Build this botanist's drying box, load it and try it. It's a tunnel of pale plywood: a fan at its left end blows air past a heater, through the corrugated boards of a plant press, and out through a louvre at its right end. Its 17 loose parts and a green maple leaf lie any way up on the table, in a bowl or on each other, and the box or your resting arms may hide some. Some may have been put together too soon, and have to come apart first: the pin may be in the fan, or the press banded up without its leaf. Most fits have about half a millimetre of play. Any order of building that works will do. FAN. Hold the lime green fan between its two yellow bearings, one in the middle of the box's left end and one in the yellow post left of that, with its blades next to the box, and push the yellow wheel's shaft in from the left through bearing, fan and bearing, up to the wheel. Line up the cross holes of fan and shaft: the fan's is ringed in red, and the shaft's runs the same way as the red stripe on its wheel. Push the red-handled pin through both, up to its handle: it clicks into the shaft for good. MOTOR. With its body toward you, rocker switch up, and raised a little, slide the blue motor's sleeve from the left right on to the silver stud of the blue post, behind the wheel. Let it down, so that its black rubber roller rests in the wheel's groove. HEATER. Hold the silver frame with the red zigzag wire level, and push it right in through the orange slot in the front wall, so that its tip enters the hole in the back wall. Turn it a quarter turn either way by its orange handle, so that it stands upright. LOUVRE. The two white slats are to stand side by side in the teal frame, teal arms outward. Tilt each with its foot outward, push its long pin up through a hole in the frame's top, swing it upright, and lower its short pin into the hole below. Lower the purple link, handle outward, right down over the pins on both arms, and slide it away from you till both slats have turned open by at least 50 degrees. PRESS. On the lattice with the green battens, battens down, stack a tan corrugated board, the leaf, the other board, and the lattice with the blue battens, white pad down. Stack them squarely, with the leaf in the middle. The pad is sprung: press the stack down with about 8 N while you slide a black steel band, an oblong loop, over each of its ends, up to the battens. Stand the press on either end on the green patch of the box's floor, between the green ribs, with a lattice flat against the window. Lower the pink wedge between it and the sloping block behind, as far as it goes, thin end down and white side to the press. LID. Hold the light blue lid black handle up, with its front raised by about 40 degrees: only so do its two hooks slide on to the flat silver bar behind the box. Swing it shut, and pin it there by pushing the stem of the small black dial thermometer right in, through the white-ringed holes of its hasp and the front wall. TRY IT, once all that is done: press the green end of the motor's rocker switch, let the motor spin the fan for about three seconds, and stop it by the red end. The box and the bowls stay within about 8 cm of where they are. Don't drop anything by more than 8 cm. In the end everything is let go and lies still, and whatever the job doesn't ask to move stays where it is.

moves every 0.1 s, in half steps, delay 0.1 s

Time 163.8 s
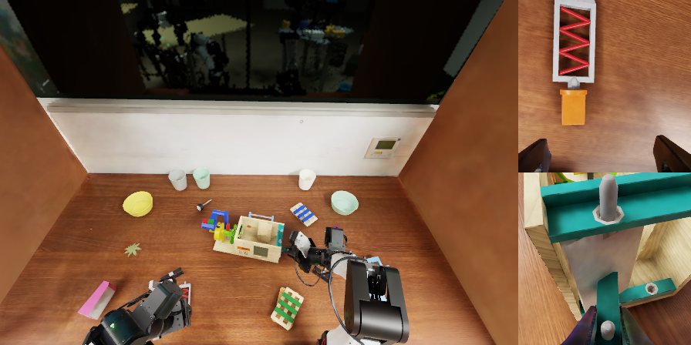C547 R531704344424553538544499590012 L449698292517592535594474523062

hold
hold
R500506498
R503512497499500498490
R503514497
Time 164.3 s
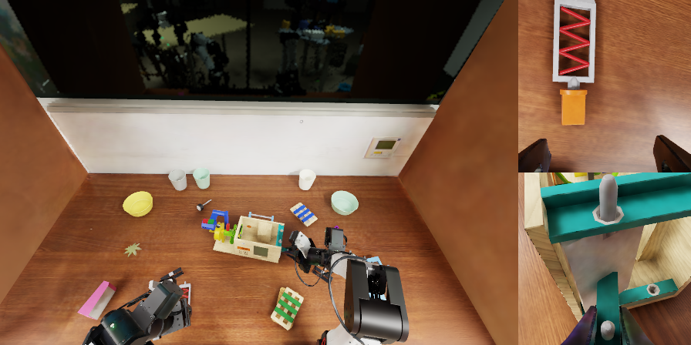C547 R530704344423552538544499590012 L449698292517592535594474523062

R502516499
R504516499
R504516499498502493490
R505516497498502493490
R505516497498502493490
